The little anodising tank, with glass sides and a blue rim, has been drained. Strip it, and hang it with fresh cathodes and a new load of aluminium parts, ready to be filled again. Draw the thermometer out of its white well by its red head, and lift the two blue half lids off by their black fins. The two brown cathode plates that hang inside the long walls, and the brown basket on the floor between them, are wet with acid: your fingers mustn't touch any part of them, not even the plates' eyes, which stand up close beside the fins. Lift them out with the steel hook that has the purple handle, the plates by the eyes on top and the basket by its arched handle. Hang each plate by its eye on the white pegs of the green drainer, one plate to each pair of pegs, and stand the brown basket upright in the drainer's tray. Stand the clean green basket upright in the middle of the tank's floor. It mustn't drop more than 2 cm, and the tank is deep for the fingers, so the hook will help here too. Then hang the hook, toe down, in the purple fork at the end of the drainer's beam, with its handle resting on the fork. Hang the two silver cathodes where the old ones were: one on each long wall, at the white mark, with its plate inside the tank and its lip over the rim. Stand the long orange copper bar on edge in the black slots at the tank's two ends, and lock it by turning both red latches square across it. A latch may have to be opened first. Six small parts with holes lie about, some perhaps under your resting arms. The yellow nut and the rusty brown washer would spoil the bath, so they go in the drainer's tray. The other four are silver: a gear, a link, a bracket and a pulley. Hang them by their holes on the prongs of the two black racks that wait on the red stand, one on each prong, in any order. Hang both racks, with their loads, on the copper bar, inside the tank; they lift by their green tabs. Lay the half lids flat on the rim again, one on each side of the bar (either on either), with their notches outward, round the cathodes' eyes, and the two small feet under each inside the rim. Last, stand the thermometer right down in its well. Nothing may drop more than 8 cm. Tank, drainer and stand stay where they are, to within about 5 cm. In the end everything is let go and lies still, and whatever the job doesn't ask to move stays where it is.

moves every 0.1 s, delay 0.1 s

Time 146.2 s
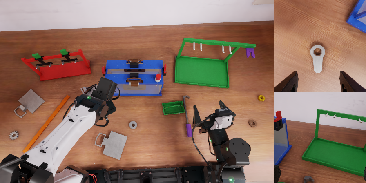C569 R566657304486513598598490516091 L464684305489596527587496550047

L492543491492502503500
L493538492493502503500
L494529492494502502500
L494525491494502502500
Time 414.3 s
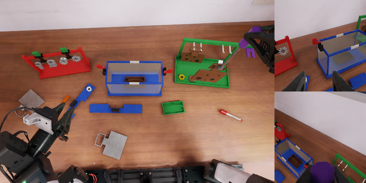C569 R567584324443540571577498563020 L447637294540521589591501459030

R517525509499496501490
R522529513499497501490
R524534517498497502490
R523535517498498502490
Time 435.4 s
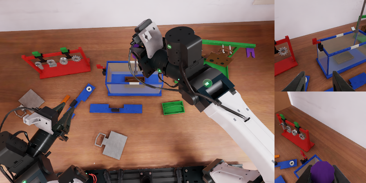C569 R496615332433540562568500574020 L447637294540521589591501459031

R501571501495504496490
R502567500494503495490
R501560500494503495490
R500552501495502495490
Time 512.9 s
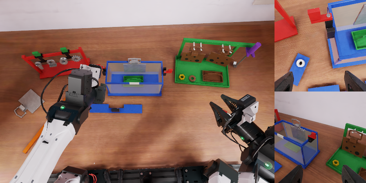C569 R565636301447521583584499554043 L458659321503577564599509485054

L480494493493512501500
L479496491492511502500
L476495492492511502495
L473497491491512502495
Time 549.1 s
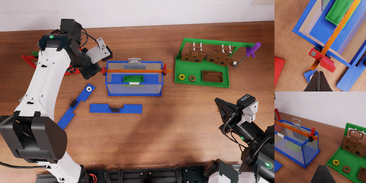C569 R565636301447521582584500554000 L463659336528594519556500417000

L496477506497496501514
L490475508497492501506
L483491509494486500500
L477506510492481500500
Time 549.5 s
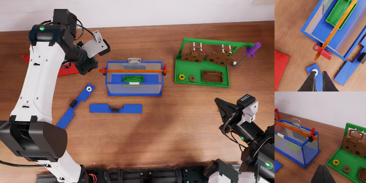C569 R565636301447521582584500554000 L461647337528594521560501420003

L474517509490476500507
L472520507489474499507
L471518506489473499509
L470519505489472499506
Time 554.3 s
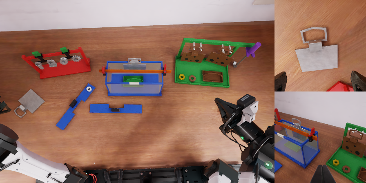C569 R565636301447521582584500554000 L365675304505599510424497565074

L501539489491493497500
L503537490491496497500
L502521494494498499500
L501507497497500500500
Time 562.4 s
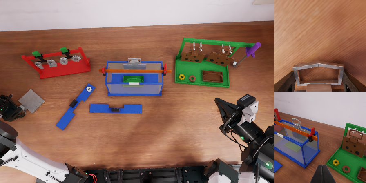C569 R565636301447521582584500554000 L367698303506600505421502561054

L490435508507502511490
L502439506507506514490
L514449503507510515490
L528457500507514516490
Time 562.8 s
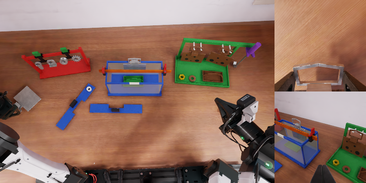C569 R565636301447521582584500554000 L369685304498600508424493564054

L533462500507516517490
L523469499505512514490
L522467499505512515490
L524467499506513517490
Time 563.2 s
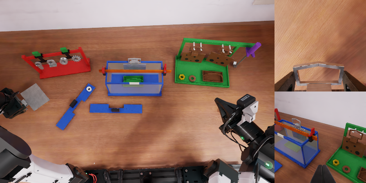C569 R565636301447521582584500554000 L379679305487598514435481574054

L521471498505511514490
L522467500506512515490
L523467500507513517490
L520472498505511514490
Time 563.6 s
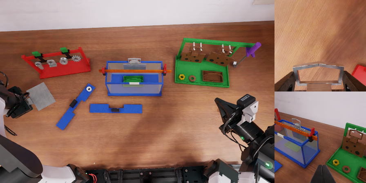C569 R565636301447521582584500554000 L389673305476595520449471581054

L521469499506511515490
L523469499507512517490
L520473498506510514490
L521469499507511515490
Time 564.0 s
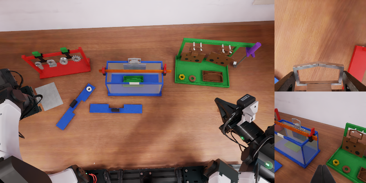C569 R565636301447521582584500554000 L399667306468590528465461585054

L524468499507513518490
L533466499507516520490
L533462499508516521490
L531463499508515521490
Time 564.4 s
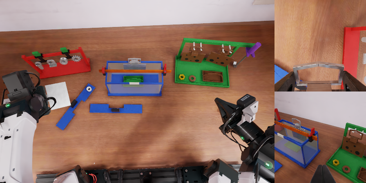C569 R565636301447521582584500554000 L411659307461583540487452587054

L530464498508514521490
L530464498509514522490
L529463497509513522490
L528463497509513522490
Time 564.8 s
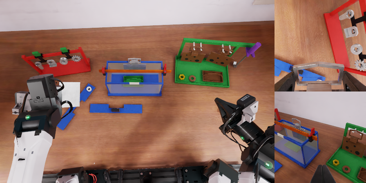C569 R565636301447521582584500554000 L425651308456571555515446583054

L527463497509512521490
L527464497509512521490
L526465498509511521490
L513473497508506516490
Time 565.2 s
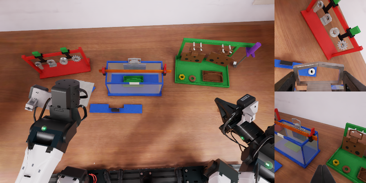C569 R565636301447521582584500554000 L439642310456559568541446573054

L513474498508506516490
L518472499509508517490
L514475498507507514490
L514477499506507515490
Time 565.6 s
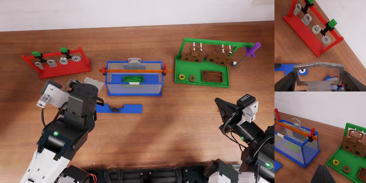C569 R565636301447521582584500554000 L448637311458549577557449564053

L520477501507508517490
L516480501506507514490
L516484502505507516490
L521483504506509518490
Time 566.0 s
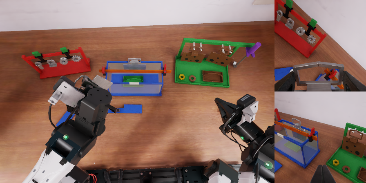C569 R565636301447521582584500554000 L456632313461538584570453554053

L516486502504507515490
L517489503503508517490
L522487506505509518490
L518489504503508515490
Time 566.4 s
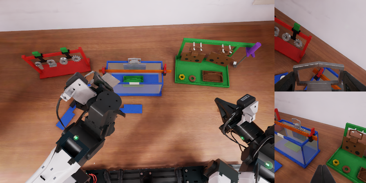C569 R565636301447521582584500554000 L467628316468527591581458541053

L513495503501506516490
L512494505502506513490
L516495507502508513490
L518497507502509513490
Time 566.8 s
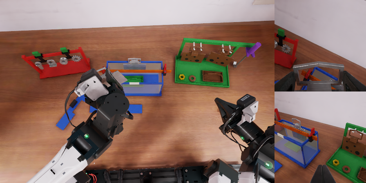C569 R565636301447521582584500554000 L473627319473522594589468533053

L525499511503511515490
L532501515503513517490
L528503513502512517490
L529504514502513518490
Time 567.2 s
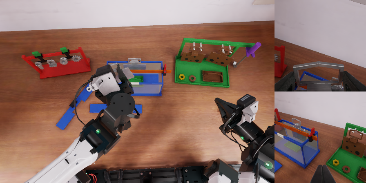C569 R565636301447521582584500554000 L483628324481515597595478522053

L531502516503514517490
L529502514503514516490
L526505513502513515490
L521503512503511513490
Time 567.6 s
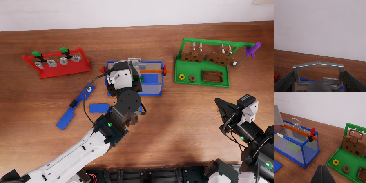C569 R565636301447521582584500554000 L491630330490510599599490511053

L518505511503509511490
L512502508503507509490
L506503504502505506490
L502503502502504503490
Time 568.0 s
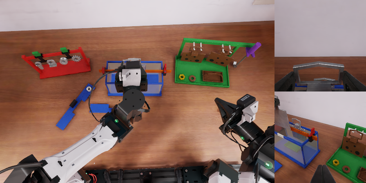C569 R565636301447521582584500554000 L497633333496508600600499504053

L500504501501503502490
L500504501
L499502501
hold
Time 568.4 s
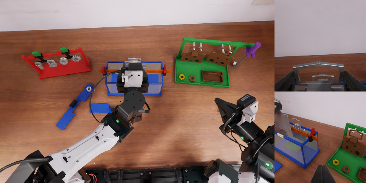C569 R565636301447521582584500554000 L498637333498508600600501502053

L500497499
L502496499502502499490
L502495499
L499495500
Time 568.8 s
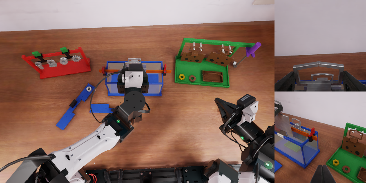C569 R565636301447521582584500554000 L498638333498509600600501502054

L499494499
L499493499
L499493499
L499493499
L499493499
L499493499
L499493499
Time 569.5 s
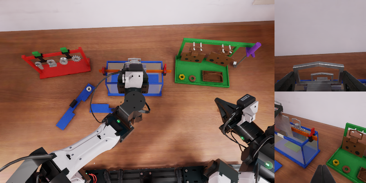C569 R565636301447521582584500554000 L498638333498508600600501502054

L499493500
L499493500
L498493500
L498493499
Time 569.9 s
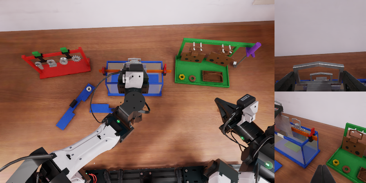C569 R565636301447521582584500554000 L498638333499508600600501501054

L499508500501500499490
L499523501500500500490
L500525501
L499533498497500503490
L498527496
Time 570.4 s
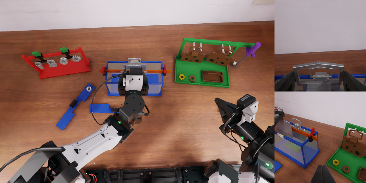C569 R565636301447521582584500554000 L498645332499508600600501501054

L498523496
L499525496
L500519496
L500519496
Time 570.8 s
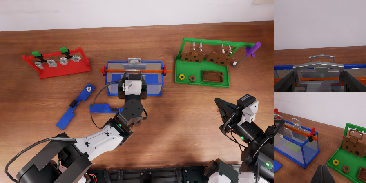C569 R565636301447521582584500554000 L498652331500507600600500500054

L499515497
L499512497
L500509497
L500510496
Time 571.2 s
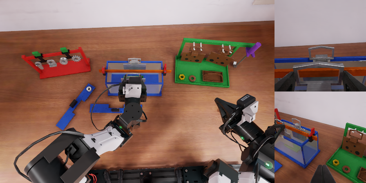C569 R565636301447521582584500554000 L498656330500508600600501499054

L499509497
L500502498
L501495500501500499490
L501494500
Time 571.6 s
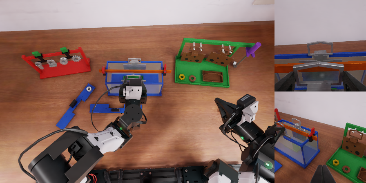C569 R565636301447521582584500554000 L498657329501508600600501499054

L500495500
L500495500
L500495500
L500495500
L500495500
L500495500
L500495500
L500495501
L500495501
L500495501
L500495501
L500495501
L499504498500498500490
L499512496499498500490
L499515495498498501490
L497523497496498503490
L495527499496498503490
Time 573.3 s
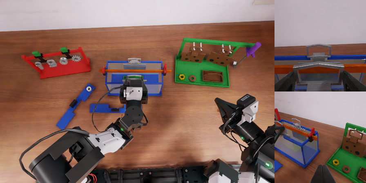C569 R565636301447521582584500554000 L499656329500506600600500500054

L494529500496499503490
L494528500496499503490
L495525500496499503490
L498516499497500502490
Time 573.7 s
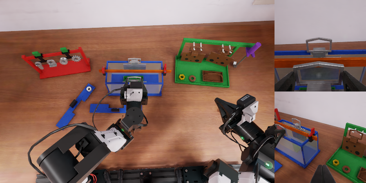C569 R565636301447521582584500554000 L499660329500506600600500500054

L500509498498501501490
L500508498
L498508499
L498508499
L498508499
L498508499
L498508499
L498508499
L498508499
L498508499
L498508499
L498508499
L498507499
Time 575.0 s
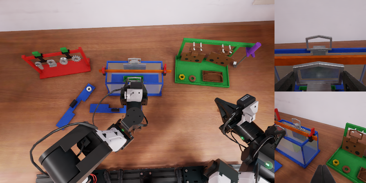C569 R565636301447521582584500554000 L498661329500507600600500500054

L499506499
L499505500
L499504500
L500504500
L500504500
L500504500
L500504500
L499504500
L499504500
L500504500
L500504500
L500504500500500501516
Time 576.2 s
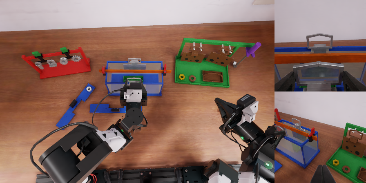C569 R565636301447521582584500554000 L498661328500507600600500500054

L500504500500500501516
L500503500499500501514
L500505500
L499504500
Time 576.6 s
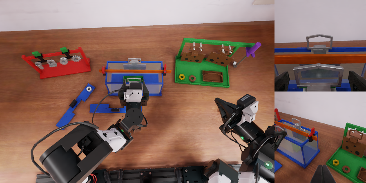C569 R565636301447521582584500554000 L498661328500507600600499500068

L500503500
L498494492500499500500
L496485483501499499500
L496477471
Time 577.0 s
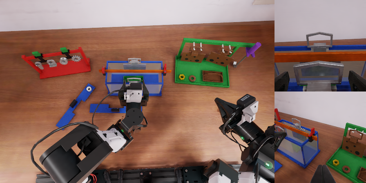C569 R565636301447521582584500554000 L498661326501508600600501499068

L496472464502498497500
L496480474502498498500
L486485486499496498500
L476489494496496500500
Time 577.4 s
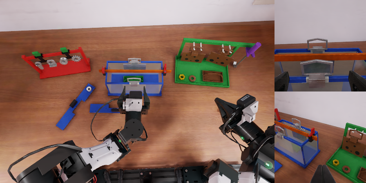C569 R565636301447521582584500554000 L498655318501508600600500499068

L469481503496496497494
L467474513498496494494
L468475520498497493500
L471477521497499494495
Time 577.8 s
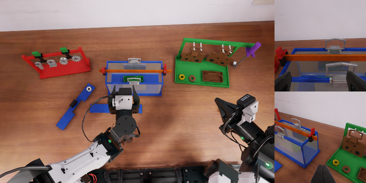C569 R565636301447521582584500554000 L486652319494515599600501506063

L472475522497501494495
L471474521497501494500
L483476516499502494500
L484476516499503495495
